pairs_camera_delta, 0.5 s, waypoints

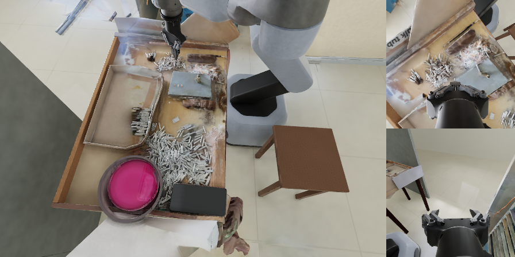R 88 -1050 1011, -72 60 35, -46 -79 42, 90. L -65 -273 758, 0 44 90, 76 59 -29, 2. Camera 639, 0 -45 -89

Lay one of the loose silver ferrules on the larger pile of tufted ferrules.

L: position x=-20 y=-29 z=+64 rotation rx=-0.5 ry=+0.1 rz=+0.2 grip=-2
